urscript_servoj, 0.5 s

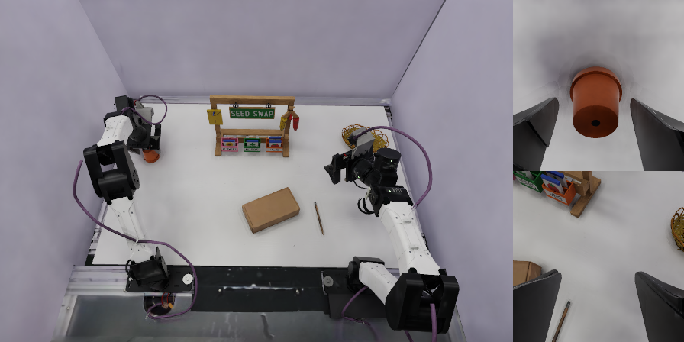R joints -4 61 42 -9 -27 -15, 330 -253 199, 81 40 -43, 44 -90 0, 78. L joints 15 130 104 -45 6 15, 471 431 40, 34 -1 -94, 0 -100 1, 80. Camera -149 10 974, 50 0 -87, 1 -100 1
servoj([-0.0659, 1.0598, 0.7270, -0.1494, -0.4630, -0.2533]) # right
rq_move(35) # right
servoj([0.2565, 2.2663, 1.8204, -0.7769, 0.1077, 0.2571]) # left
rq_move(30) # left

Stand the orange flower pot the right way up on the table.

rq_move(34) # right
servoj([0.2475, 2.2730, 1.8374, -0.7947, 0.1050, 0.2541]) # left
rq_move(28) # left
